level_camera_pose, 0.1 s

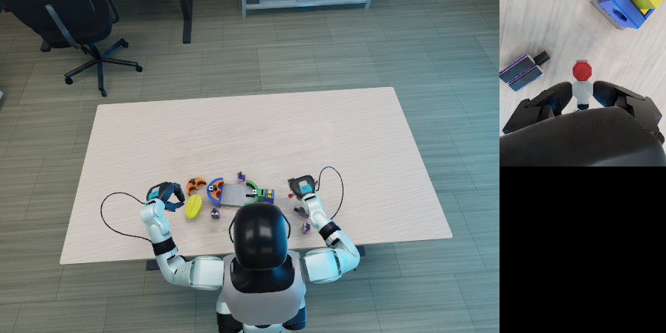R 159 1037 439, -4 98 19, -52 -18 83, 21, tips -11 68 125, -10 96 123, -47 42 56. L -259 931 363, 50 87 -2, 3 0 100, 0, tips 8 76 123, 7 82 124, 46 40 54. Camera 1105, -2 88 47, 100 2 0
R540759360496598519448482583021t500500500i500500500m500500500 L435733341550587498503500600000t500500500i500500500m500500500

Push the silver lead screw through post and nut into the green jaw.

R545758361497598522465478591000 Lt500501500i500501500
